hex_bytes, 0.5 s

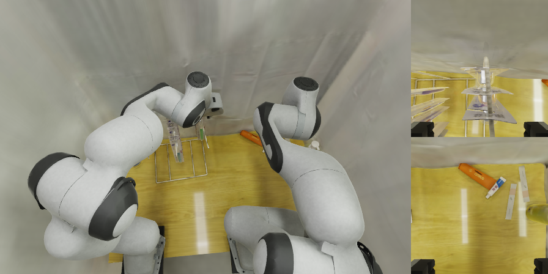R 283 780 435, 1 100 -2, 100 0 8, 78. L -35 815 535, -4 99 15, 99 1 15, 74. Camera 1126, 0 88 48, 100 1 0

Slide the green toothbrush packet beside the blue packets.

8008008008008008000007F87F97FB8008008000FC
